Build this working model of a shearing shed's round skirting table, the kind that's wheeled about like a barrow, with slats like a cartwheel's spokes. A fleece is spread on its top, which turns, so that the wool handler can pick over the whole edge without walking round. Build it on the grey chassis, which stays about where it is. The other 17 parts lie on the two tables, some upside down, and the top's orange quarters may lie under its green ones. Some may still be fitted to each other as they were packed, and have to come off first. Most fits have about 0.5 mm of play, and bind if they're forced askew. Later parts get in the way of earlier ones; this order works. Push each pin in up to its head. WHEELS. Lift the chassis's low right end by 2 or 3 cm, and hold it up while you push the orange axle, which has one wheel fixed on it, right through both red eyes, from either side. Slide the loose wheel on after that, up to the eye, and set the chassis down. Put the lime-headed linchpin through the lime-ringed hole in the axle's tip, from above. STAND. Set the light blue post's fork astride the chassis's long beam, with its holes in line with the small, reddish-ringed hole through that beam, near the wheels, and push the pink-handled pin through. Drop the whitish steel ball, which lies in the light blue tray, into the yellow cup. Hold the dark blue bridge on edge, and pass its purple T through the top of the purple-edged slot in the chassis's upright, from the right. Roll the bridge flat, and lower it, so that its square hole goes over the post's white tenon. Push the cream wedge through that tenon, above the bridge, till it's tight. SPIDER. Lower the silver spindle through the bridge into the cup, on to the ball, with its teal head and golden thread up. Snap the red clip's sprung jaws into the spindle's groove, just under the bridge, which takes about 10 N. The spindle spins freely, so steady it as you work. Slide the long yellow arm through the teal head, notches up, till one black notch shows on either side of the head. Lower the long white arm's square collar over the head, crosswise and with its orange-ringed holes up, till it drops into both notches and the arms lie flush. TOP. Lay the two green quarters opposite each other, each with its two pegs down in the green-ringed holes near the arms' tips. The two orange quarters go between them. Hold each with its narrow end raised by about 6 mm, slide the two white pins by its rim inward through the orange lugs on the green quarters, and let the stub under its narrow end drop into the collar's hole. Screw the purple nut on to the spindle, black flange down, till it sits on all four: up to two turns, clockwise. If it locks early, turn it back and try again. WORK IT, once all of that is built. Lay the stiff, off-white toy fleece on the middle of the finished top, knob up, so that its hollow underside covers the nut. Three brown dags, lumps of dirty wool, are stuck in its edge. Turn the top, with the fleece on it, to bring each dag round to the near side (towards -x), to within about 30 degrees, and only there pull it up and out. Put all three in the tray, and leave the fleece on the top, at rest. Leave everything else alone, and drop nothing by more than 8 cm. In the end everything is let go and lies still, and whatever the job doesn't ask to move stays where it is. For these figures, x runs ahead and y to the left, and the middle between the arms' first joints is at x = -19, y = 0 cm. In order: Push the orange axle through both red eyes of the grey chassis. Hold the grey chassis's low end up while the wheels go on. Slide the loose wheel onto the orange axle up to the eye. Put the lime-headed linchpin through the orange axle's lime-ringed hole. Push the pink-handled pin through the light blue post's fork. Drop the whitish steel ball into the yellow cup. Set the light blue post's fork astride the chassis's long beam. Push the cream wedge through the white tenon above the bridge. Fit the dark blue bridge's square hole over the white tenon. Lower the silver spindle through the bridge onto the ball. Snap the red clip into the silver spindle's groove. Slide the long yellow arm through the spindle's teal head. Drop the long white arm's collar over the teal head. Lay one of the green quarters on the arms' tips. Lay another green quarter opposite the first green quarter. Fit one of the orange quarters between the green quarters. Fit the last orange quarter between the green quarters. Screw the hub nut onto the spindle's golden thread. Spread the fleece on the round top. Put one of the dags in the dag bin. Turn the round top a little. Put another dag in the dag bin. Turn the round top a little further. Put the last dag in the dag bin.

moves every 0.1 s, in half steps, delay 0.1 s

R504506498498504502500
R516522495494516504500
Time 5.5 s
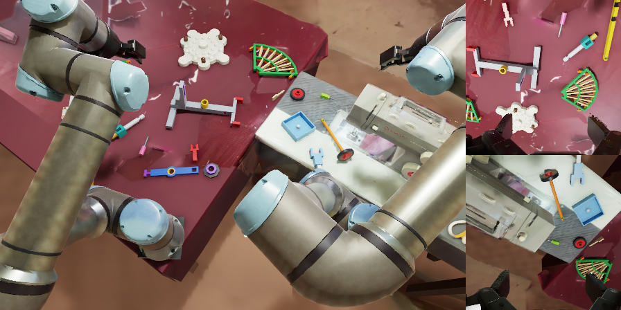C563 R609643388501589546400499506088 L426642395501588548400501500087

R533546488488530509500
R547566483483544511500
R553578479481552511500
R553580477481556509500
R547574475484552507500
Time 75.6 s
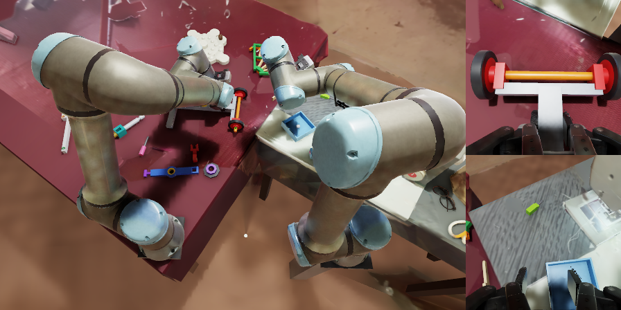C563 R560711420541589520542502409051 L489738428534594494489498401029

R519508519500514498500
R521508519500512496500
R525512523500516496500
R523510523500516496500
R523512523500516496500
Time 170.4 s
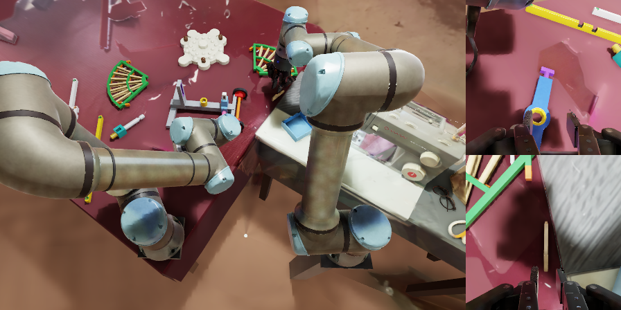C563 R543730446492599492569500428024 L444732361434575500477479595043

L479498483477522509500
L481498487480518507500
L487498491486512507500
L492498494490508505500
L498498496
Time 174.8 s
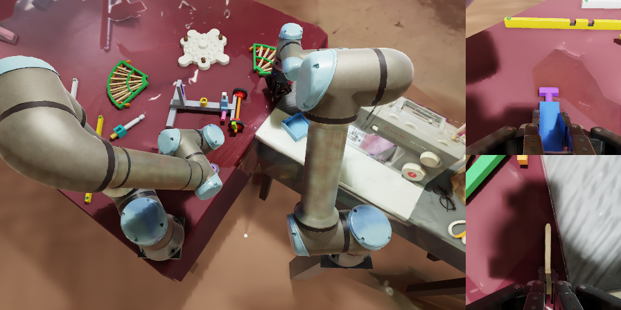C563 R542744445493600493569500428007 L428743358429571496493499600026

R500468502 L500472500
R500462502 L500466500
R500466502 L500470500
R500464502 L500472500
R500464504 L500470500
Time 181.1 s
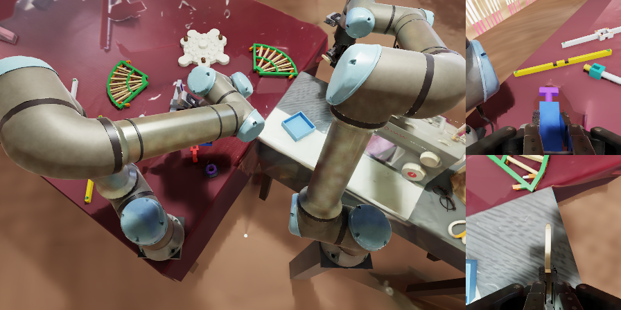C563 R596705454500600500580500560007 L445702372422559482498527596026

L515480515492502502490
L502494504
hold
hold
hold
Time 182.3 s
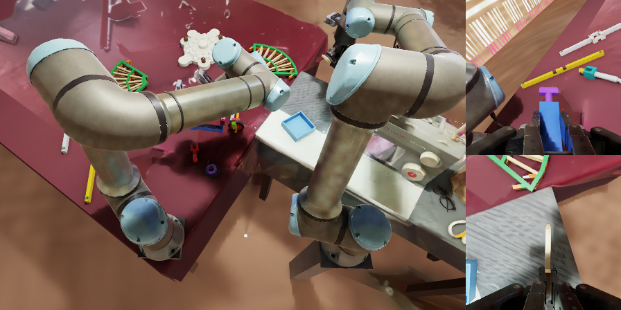C563 R596705454500600499580500560007 L454693382418551473499547588026

L557484585454502507490
L555494591450500505490
L554504597446498503490
L546516597444498501490
L540526596444496501490
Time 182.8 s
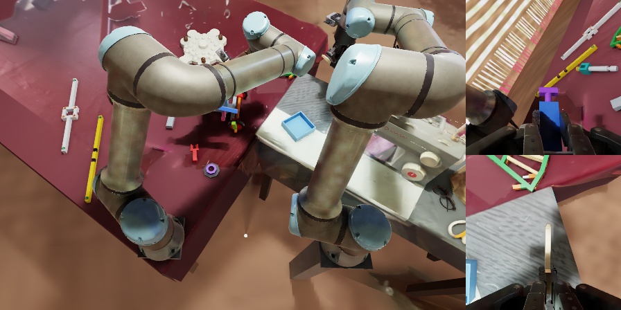C563 R596705454500600499580500560007 L467691402416534457498576565026

L529536590446496499490
L521542585448492499490
L511548578450492497490
L504552568452492497490
L497552556456492495490
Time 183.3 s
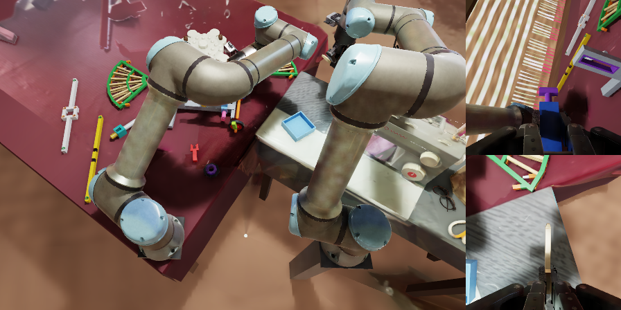C563 R596705454500600500580500560007 L472699422419514444497596529026

L493548545462492494490
L492540535470492496490
L491532525478494497490
L495520514486496499490
L496510504494498500490
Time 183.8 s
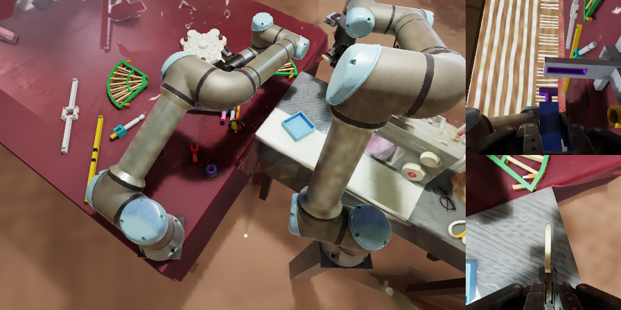C563 R596705454500600500580500560007 L471708431422502437500600504026

hold
hold
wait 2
L498502500
L494504500
L490506503
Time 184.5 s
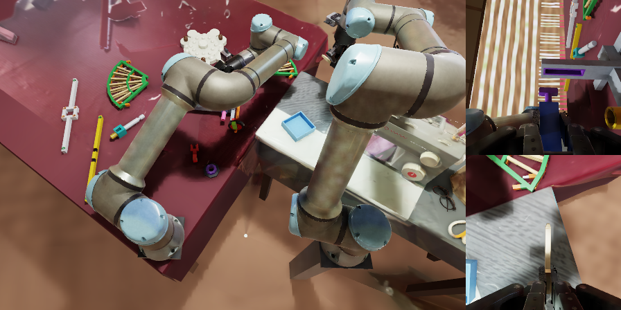C563 R596705454500600500580500560007 L470709431422501437499600502026

L486508503
L486506503
L490504503
L492500502
L492500502
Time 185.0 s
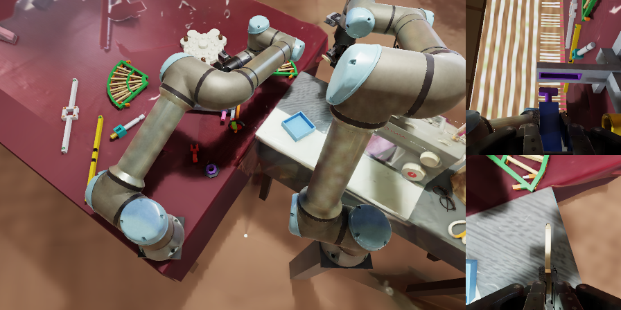C563 R596705454500600500580500560007 L468710431423500437499600502026

L490502503
L490500503
L490500503
L492500502
L494500502
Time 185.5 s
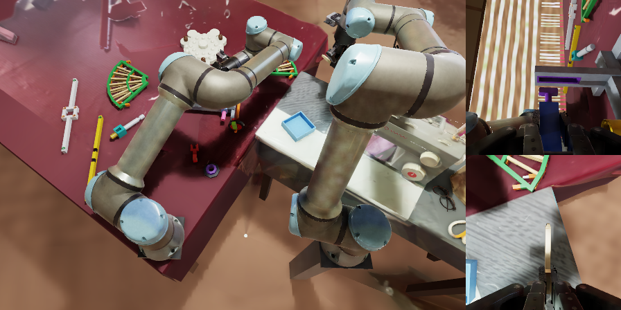C563 R596705454500600500580500560007 L466711432423500437499600502026

L496500502
L494500502
L494498502
L494500502
L494498502
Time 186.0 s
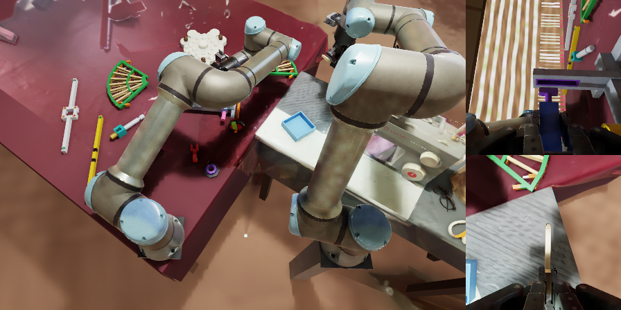C563 R596705454500600500580500560007 L465712432423500437499600502026

L494500502500498498490
L494498500
L496500500
L496500500
L494498502
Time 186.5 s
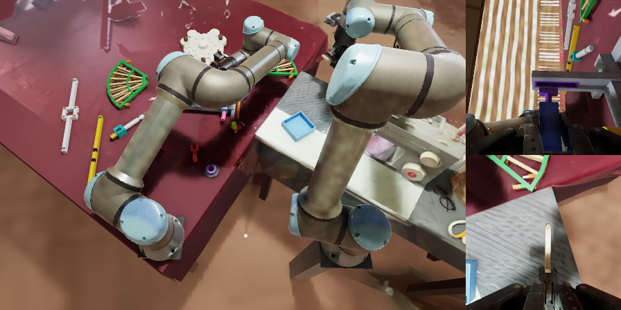C563 R596705454500600500580500560007 L464712432423501436500600502026

L494496502
L496496502
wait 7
L498500500
L496500500
L494498500
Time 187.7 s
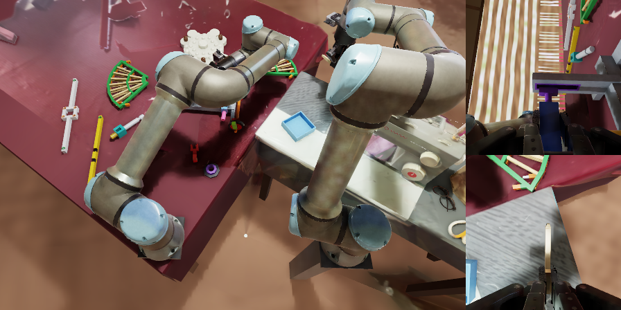C563 R596705454500600500580500560007 L463712432423501436500600502026

L494500500
L496500500
L496502500
L494500500
L492500500
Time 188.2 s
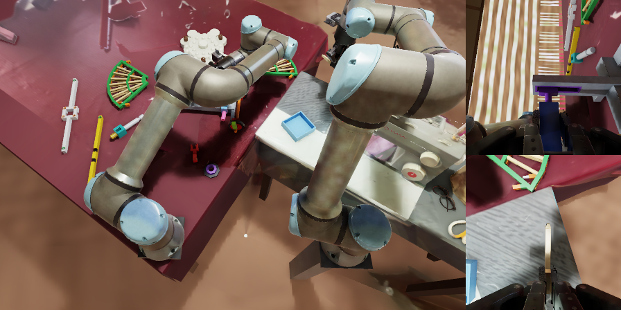C563 R596705454500600500580500560007 L462711433423501436500600502026

L492500500
L492500502
L492500502
L492500502
L494500500
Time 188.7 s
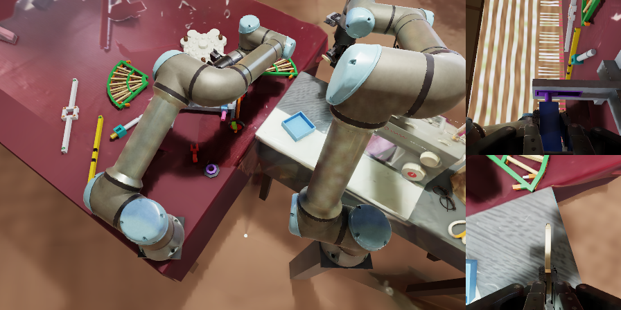C563 R596705454500600500580500560007 L460711433423501436500600502026

L494502500
L494500500
L494500500
L496500500
L496502500
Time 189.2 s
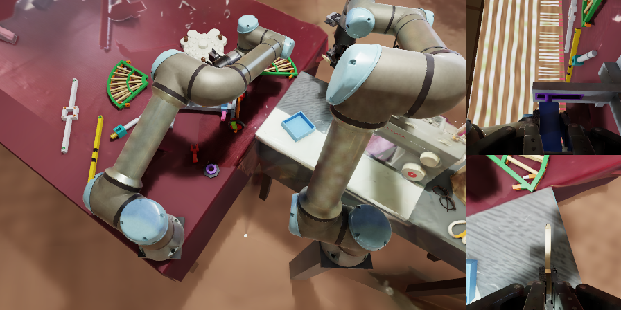C563 R596705454500600500580500560007 L458711433423501436500600502026

L496502500
L494500500
L496500500
L496500500
L496500500
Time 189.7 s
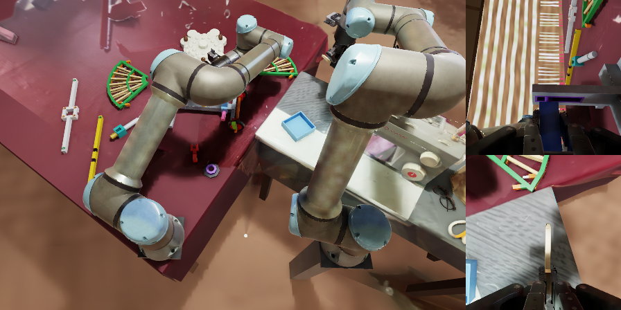C563 R596705454500600500580500560007 L457711433423501436500600502026

L494500500
L494500500
L496502500
L496500500
L496500500
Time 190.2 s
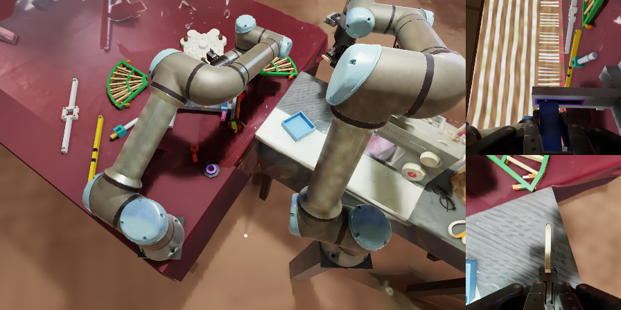C563 R596705454500600500580500560007 L456711433423501436500600502026

hold
hold
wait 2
L500502500504500500490
L500502500508500500490
L500500500518500499490
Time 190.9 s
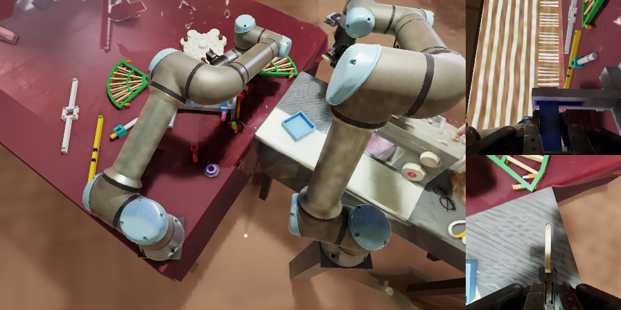C563 R596705454500600500580500560007 L456712433423502436500600503026

L500500500526500496490
L500498500532498496490
L500498500532498496490
L500498500532498498490
L500500500534500496490
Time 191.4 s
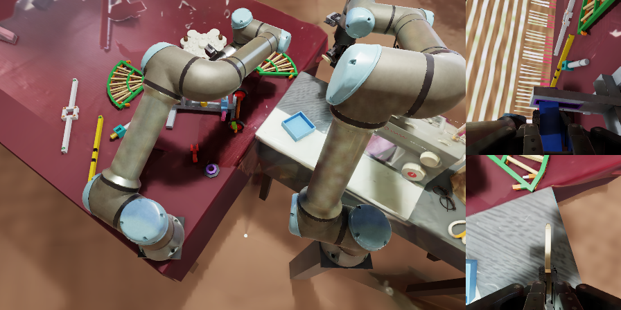C563 R596705454500600500580500560007 L456711433424517437502597523026

L500500500534502496490
L500500500534502496490
L500498500534500498490
L500500500534500498490
L500500500534500498490
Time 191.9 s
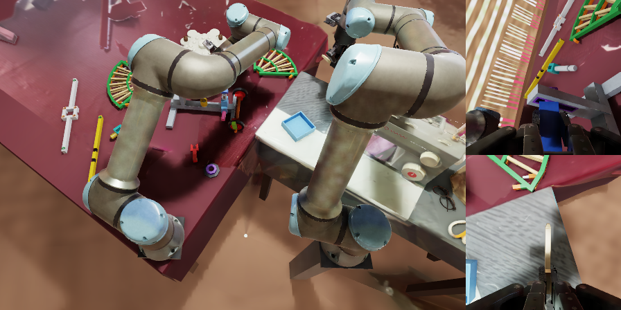C563 R596705454500600500580500560007 L456711433425535444505587548026

L500500500534500496490
L500500498534500496490
L500500498534500496490
L500500498534502498490
L500500500534500498490
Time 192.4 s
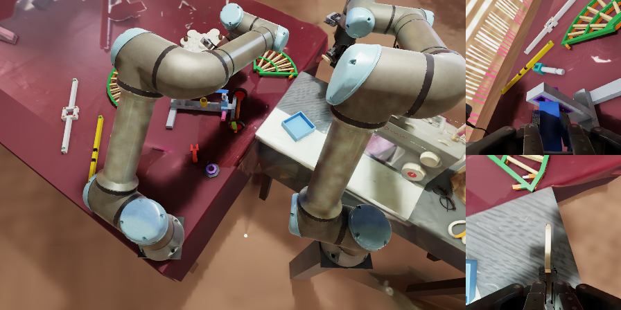C563 R596705454500600500580500560007 L456711433426550456507571570026

L500500498532500498490
L500500498532500496490
L500500498534502496490
L500500498534500496490
L500500498534500498490
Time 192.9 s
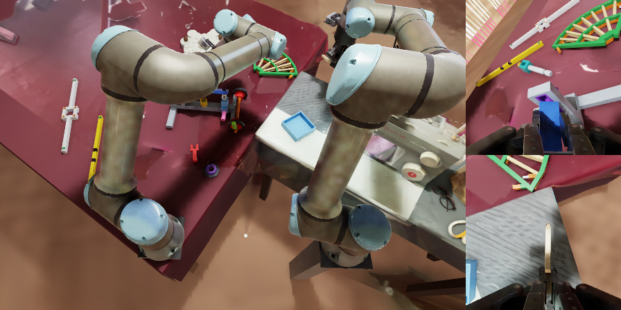C563 R596705454500600500580500560007 L456711432427562471509551586026

L500500498532500498490
L500500498534500498490
L500500498534500496490
L500500498534500496490
L500502498532500496490
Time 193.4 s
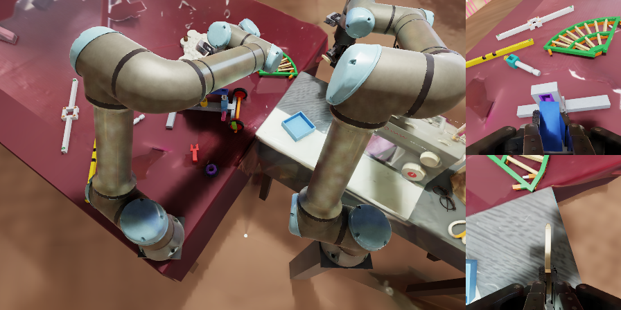C563 R596705454500600500580500560007 L456711432429569489510526596026

L500502498532500498490
L500502498534500498490
L500500498528500498490
L500500498522500497490
L500500500510500499490
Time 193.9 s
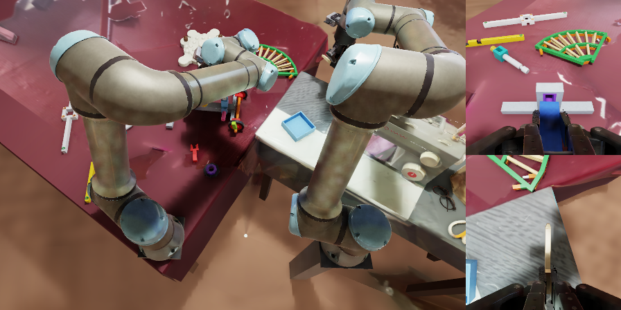C563 R596705454500600500580500560007 L456712432431572506510502599026

hold
hold
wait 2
L502504500
L502504500
L502504500
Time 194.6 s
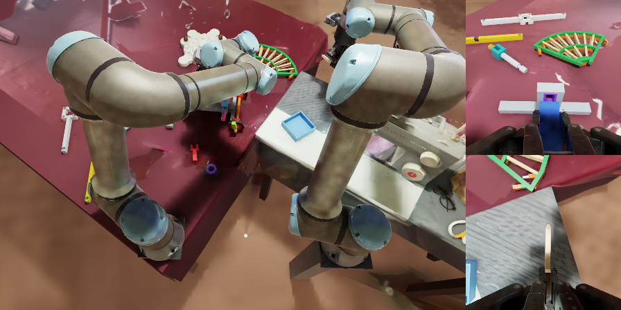C563 R596705454500600500580500560007 L456712432431572508510499599026

hold
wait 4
L500502500502500498490
hold
hold
hold
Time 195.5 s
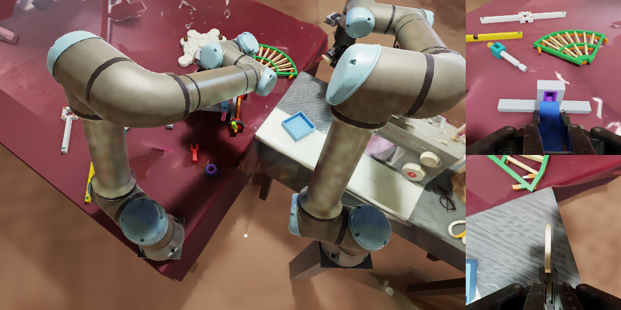C563 R596705454500600500580500560007 L456713432431572509510498599026

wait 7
L500504500
L500506500
L500506500
L500508500
L500508500
L500510500
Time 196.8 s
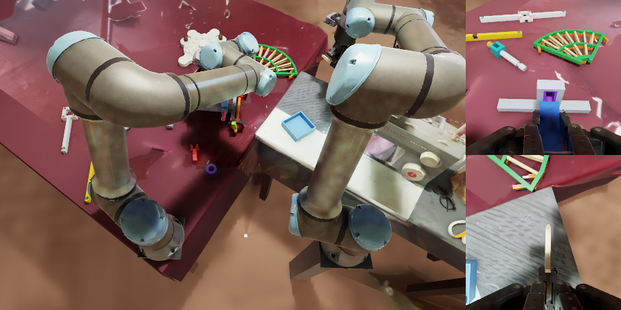C563 R596705454500600500580500560007 L456713432431572509510497599026

L500510500
L500510500
L500512500
L500512500
L500512500
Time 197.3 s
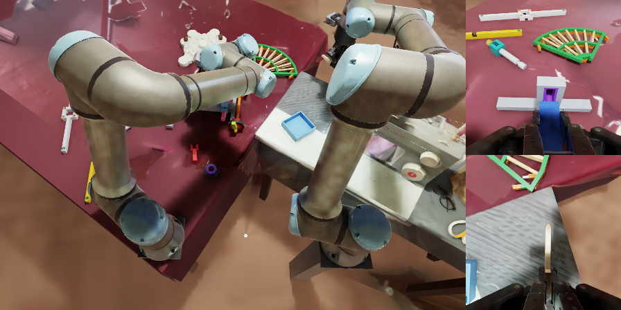C563 R596705454500600500580500560007 L456715432431572509510497599026

L500510500
L500510500
L500510500
L500510500
L500510500
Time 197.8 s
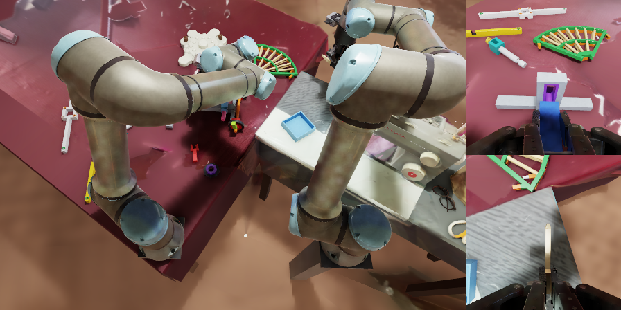C563 R596705454500600500580500560007 L456717432431572509510497599026

L500508500
L500508500
L500508500
L500508500
L500506500
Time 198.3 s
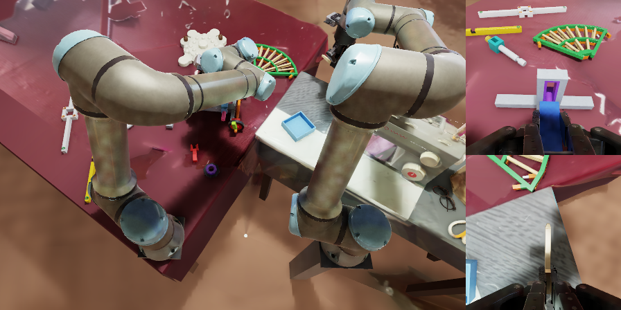C563 R596705454500600500580500560007 L456718432431572509510497599026

L500506500
L500508500
L500506500
L500506500
L500506500
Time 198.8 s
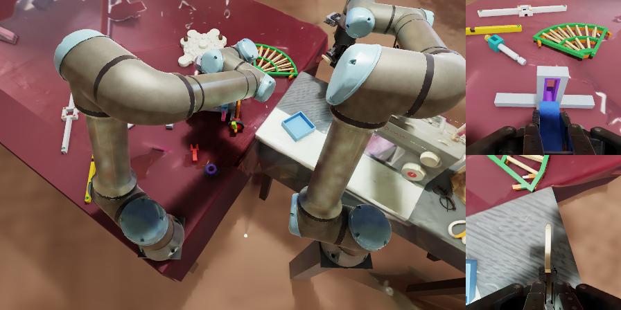C563 R596705454500600500580500560007 L456719432431572509510497599026

L500506500
L500504500
L500504500
hold
hold
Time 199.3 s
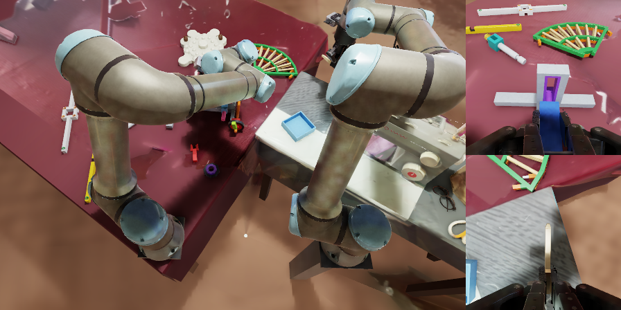C563 R596705454500600500580500560007 L456720432431572509510498599026

hold
hold
hold
hold
L500502500
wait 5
L500500500500500500518
L500500500500500500518
L500500500500500500518
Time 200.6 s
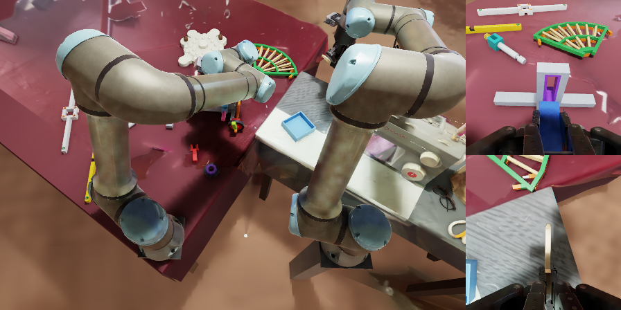C563 R596705454500600500580500560007 L456720432431572509510498599029

L500500500500500500512
hold
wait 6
L508492500
L516484497
L524476497
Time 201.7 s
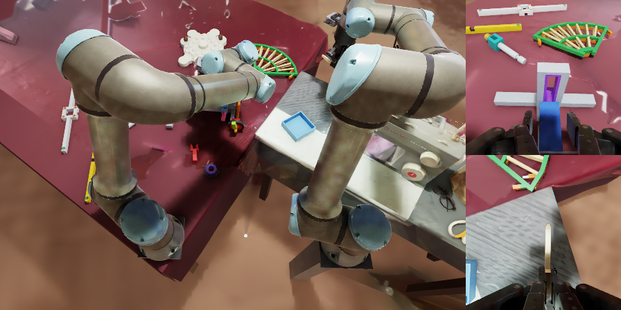C563 R596705454500600500580500560007 L457720432431572509510498599044

L524474497
L524472499
L516482499
L510490499
hold
